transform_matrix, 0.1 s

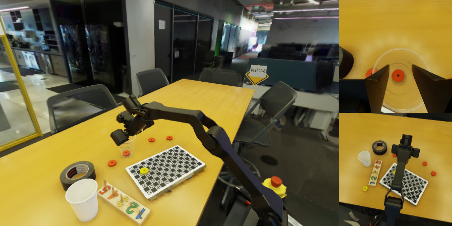R 624 103 104, 66 11 -74, 16 -99 -1, 41. Camera 36 457 542, 60 -68 -42, -74 -67 3
matrix: 0.733 0.159 0.662 0.624 0.114 -0.987 0.110 0.103 0.671 -0.005 -0.741 0.104; gripper: 0.041

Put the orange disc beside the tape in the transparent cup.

matrix: 0.733 0.155 0.663 0.613 0.110 -0.988 0.109 0.104 0.671 -0.007 -0.741 0.120; gripper: 0.044
